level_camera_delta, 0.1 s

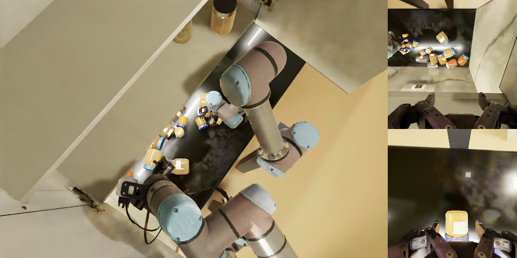R 145 1364 411, 17 99 0, -50 9 -86, 75. L -141 752 47, -40 86 32, -61 1 -79, 88. Camera 1420, 0 97 25, 100 0 0

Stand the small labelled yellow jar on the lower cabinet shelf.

R504524500500500500501
